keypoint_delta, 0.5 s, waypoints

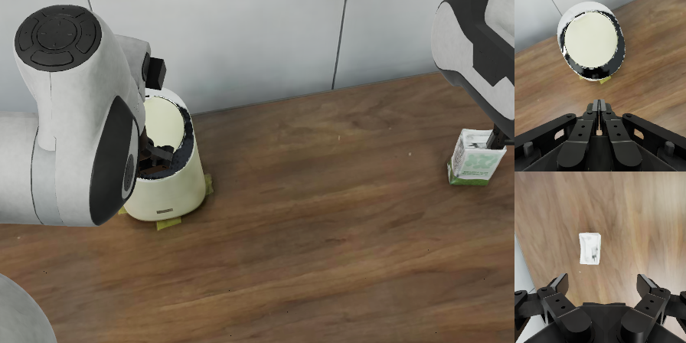R 309 807 552, 0 100 0, 0 0 -100, 85. L -156 773 451, 1 98 20, 98 3 -19, 2. Camera 1006, 0 87 50, 100 0 0

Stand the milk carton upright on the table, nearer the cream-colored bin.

R520565532507500499490499500 L529546562483496519492497504
